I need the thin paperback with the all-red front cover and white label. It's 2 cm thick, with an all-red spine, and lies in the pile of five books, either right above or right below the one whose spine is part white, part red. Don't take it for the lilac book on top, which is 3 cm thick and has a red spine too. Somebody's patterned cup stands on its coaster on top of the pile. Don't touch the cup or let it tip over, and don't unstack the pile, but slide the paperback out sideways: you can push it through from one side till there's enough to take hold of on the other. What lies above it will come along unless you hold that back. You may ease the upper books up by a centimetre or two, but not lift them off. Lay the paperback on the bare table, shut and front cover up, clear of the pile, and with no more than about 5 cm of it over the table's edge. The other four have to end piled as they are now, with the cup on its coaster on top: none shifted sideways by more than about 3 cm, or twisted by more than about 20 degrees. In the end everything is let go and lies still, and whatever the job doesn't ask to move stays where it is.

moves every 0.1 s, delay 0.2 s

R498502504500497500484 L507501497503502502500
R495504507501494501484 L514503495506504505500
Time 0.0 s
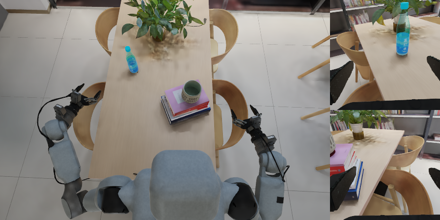C567 R594737354476521595597502524101e601753199 L401740387540527588591501458101e400757240

R492509515502489502471 L529508489512508509490
R489514521501485502480e540487523 L540511485517512512490
R490517526501483502472e545486532 L548516481518514513485e514507481
R489520526501482502481 L548515481519514514490
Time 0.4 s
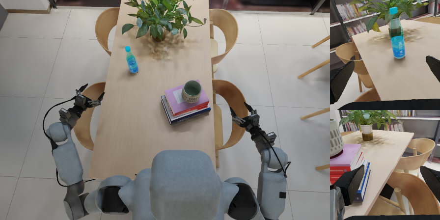C567 R589739360461518590592502539072e609752205 L411741383547516587585521451093e403759237

R489520527501482502472 L550515480519514515486
R489519527502482502480 L550515481519514514490
R489518528502482503472 L550514481519514514486
R489519529501483503481 L549514482520514514490
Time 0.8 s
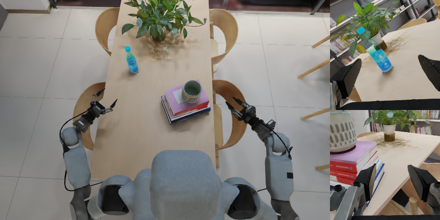C567 R582745369437514576577503563040e623748223 L431746376561504579565554447077e408762232

R489518529501483502475 L549512482520514514486
R489517529502482502483 L549513483520514515490
R490517530502482502483 L549512482520514515486
R490517531502483502492 L548508481512513515491
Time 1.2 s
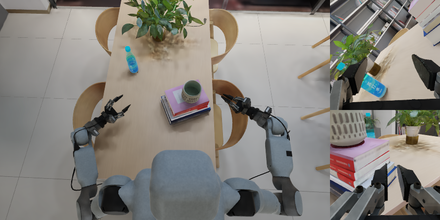C567 R575752379418509556557503582008e627748246 L451751369576499565539581456061e416767235

R495510522501491501500 L527498491506507507494e599537548
R501503512 L506492499504502501500e580527542
R502501502e505494501 L498492505503498497500e550513527
Re505495500 L496494504
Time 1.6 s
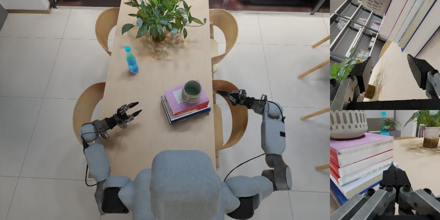C567 R572756387410507544544502590000e624749265 L464754363583505555522589459052e433775243

L497498501
hold
hold
hold
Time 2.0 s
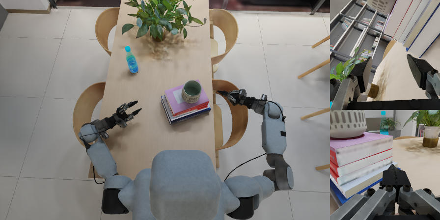C567 R572756387410507544544502590000e625748265 L463753364583502556524589461052e442778248

R500501501500499500500 L509503498500500501485
R499502503500498501500 L519506495499499502485
R497503505500497501500 L530508492499500503493e504500478
R496504506500496500500e501493515 L532507491500501503500e493498473
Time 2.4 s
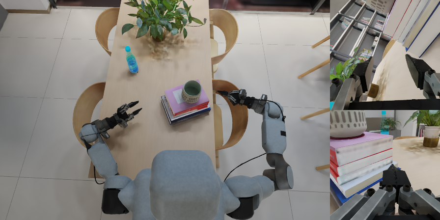C567 R572756387410507543543502590000e625748267 L466754364582504557523589461040e443778246

R498503506e504490513 L528509489500502503500
R498504506500497500500 L522507491505504504500
R496505506500496501500 L517505493509507505500e323415476
R495505508501495501500 L519514487512512509500e311383503
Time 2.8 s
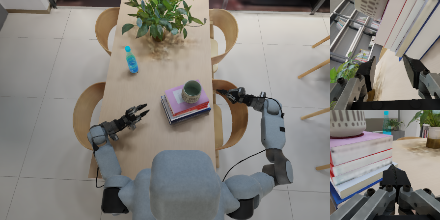C567 R570758389408506538538502592000e624746273 L475754363581504558521591464040e434773239

R496505508501495500500e497491523 L524522482513515510500e344379527
R497505509500496500500e498488523 L521525479514516511500e379386542
R498506507500496500500 L516525478514515511500e415404545
R498504505 L507522481510512509500e449432535
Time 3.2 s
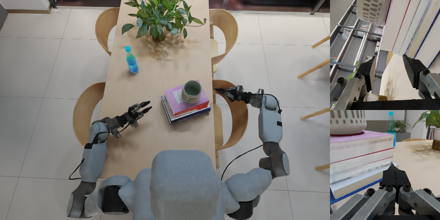C567 R568759392405505532532502595000e622745281 L481753364586503551511597477040e397752239

R498503504500498500500 L504517487507509507495e475461526
R499502502e502491510 L506510494507507506495
R498502503500498500500e503489509 L507505497508506504500
R500503501 L505503499507505503500e496490515
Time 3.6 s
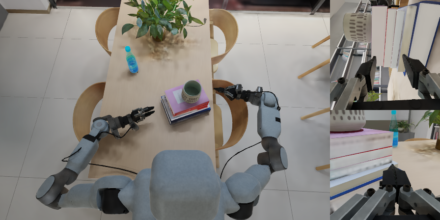C567 R567760394404504529529501596000e621743286 L484759359592506540498599490037e380733250

R501502501 L504505499505504504500e496490514
R501501500 L502503500503502503500
hold
L500502500
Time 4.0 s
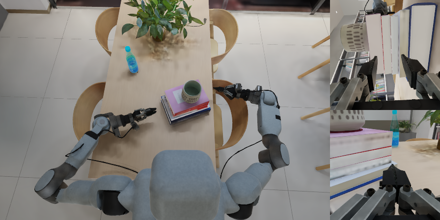C567 R567761394404504528528502596000e621740288 L486759358593507535493600499036e379730255

L500502499
L499502499
hold
hold
hold
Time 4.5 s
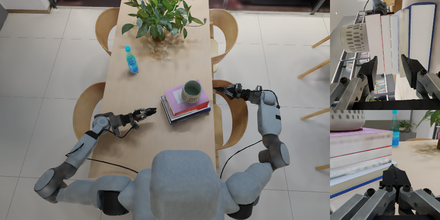C567 R567761394404504528528502596000e621740288 L485759358593507535493600499036e379730255

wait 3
R495499499502498499500 L506501503
R491499498505496497500 L512501505
R484500496508492495500 L521500508
R480500495509490493500 L527500510500499499500e506506519
R478505494509489490500e504467522 L529499511e506504522
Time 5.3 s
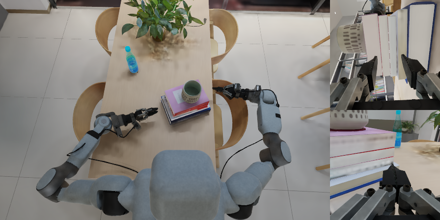C567 R564759393403503523523493597000e622735291 L489761360593508535492600498036e380732258

R478501494510489492500 L529501508
R480504494506492494500 L524499507
R482505494503495496500 L518499506501500499500
R480504493 L512498505e502497513
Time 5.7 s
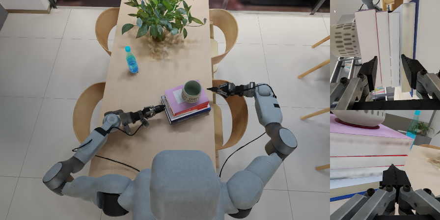C567 R556759391401512511509479597000e624724298 L500761364593507536493600498036e383735264

R480501493 L509499503e499492513
R483500492 L504499501
R484500491 L502500501
R483498491
